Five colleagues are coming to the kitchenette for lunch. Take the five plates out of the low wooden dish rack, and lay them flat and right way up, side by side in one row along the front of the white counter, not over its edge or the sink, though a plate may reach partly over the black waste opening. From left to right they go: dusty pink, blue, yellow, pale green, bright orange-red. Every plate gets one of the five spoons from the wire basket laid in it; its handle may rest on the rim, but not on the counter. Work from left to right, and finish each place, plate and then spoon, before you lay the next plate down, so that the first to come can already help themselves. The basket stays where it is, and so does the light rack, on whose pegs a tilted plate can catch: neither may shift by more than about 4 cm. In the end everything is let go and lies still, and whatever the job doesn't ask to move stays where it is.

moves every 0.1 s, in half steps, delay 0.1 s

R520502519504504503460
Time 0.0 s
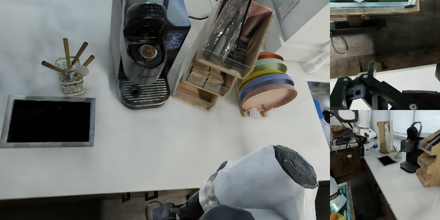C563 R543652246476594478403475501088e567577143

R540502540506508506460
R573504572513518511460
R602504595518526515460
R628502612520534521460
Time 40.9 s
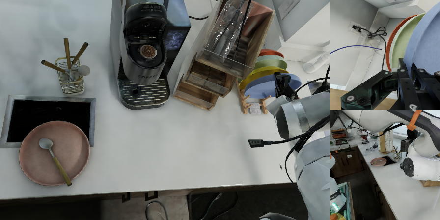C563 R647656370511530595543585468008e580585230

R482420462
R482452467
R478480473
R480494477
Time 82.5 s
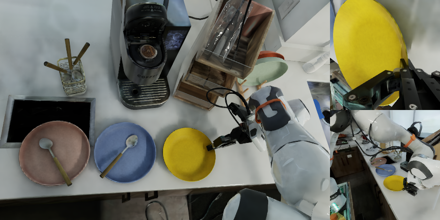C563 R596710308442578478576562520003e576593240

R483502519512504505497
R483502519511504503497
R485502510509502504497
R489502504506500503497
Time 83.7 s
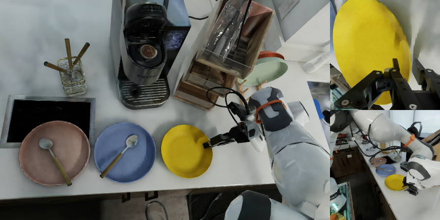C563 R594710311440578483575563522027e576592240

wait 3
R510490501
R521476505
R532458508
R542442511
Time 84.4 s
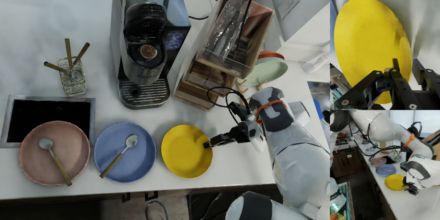C563 R595709311440578484575562522027e576591239

R539424508511484499500
R531414503521468497500
R501404497536452491510
R473396492546442488510
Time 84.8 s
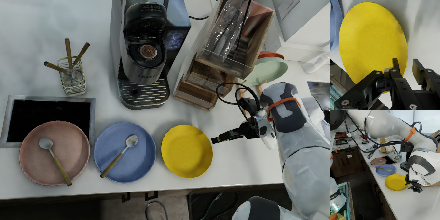C563 R599700314442581488574558534028e576588235

R432396489551436481508
R402402488554434473500
R373410485551432465500
R357416485550432461500
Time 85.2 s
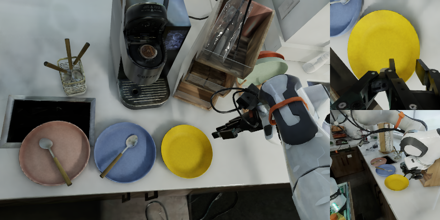C563 R591685316453588494562538568037e571578223

R347424488546430459500
R348432492544430455500
R350440500539430454500
R351446511535430451500
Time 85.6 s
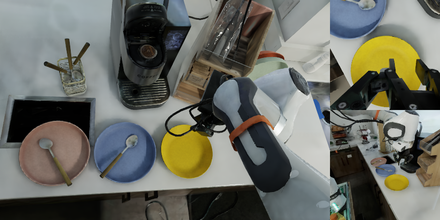C563 R566672318473596504537507592037e563570204

R353452523530428451500
R353456535525430450500
R355464548521430452500
R355468559519430451500
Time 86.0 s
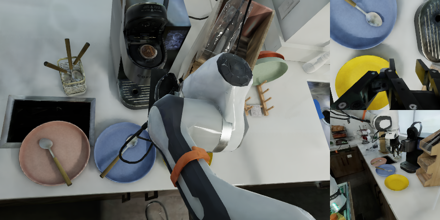C563 R540664320494599514497486599037e559568197

R355470577515430453500
R354476591513428452500
R353488606511426453500
R355496614508424452500
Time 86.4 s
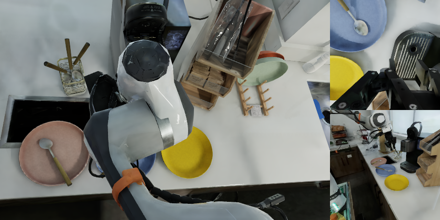C563 R516658326509596526456480588037e553569201

R359504621504424452500
R360510627502424453500
R362518635503424455500
R366526642501424456500
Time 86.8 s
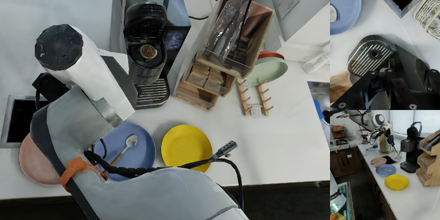C563 R492657338515592537421488560037e545575214

R374542649502424458500
R380554655501424461500
R401574657500430463500
R419590656501436468500
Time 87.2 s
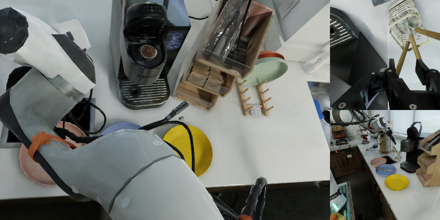C563 R471661354512588546402503521037e535587230

R451594636502450474500
R473590617503462480500
R490562585504478486500
R500536559504490491500
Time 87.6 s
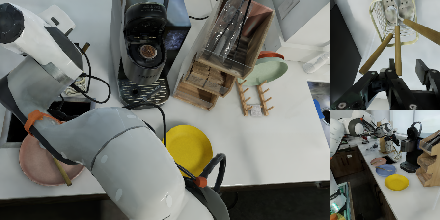C563 R462674369509587549401513494037e528602242

R507516542503498494500
R510506531503500494500
R512508526502500495500
R512512523502502495500
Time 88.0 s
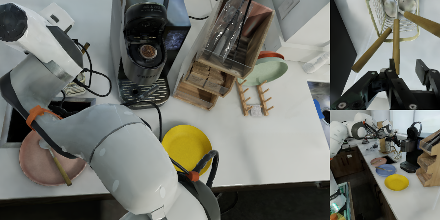C563 R461675373508586550401514491037e526607245

R512516518502502495500
R512510514
R509502509
R506494503
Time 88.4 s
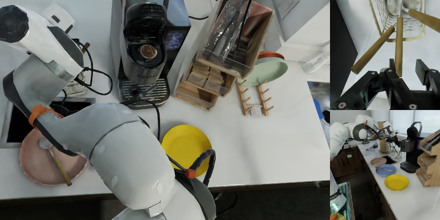C563 R462678375509586551402516491037e526609246

R504492498
R501494497
R500498496
R499500494
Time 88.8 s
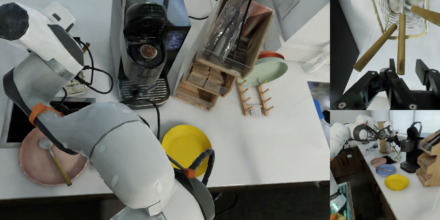C563 R463677376510586551402516492037e526610247

R499500494
R499500494
R499500494
R502500495
R503500496
R503500496
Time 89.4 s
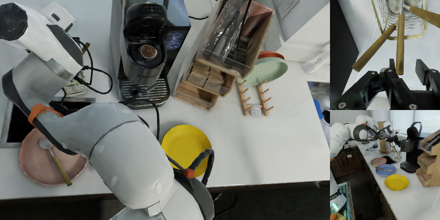C563 R462677376510586551402517492037e526610247

R503500496
R503500496
R503500496
R503500496
R504498498
R504496498
R502496499
hold
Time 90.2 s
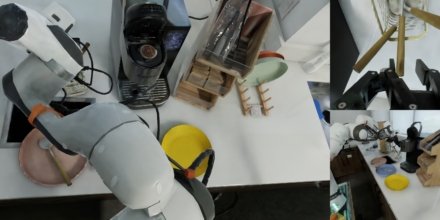C563 R463677376510586551402517492037e526610246

hold
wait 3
R500514509503502501500
R503526519505502502500
R504536528510502501500
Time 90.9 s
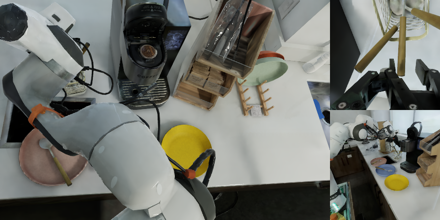C563 R464677376511586550402518492037e526610246

R500544537513502502500
R497548540514500504500
R493550541514500504500
R489538534511500503500
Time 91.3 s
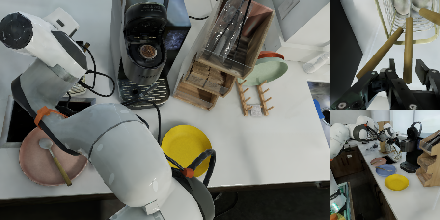C563 R466683379512583554402518495037e525611247

R487524526508500502500
R484512520506498503500
R483504519506498503500
R484502520506498503500
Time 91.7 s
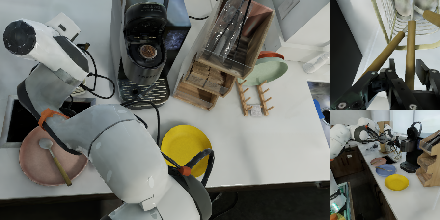C563 R466685380513583555402518495037e525613248

R486504519506498503500
R487506518504498503463
R490506515504498503463
R494504510503500501466
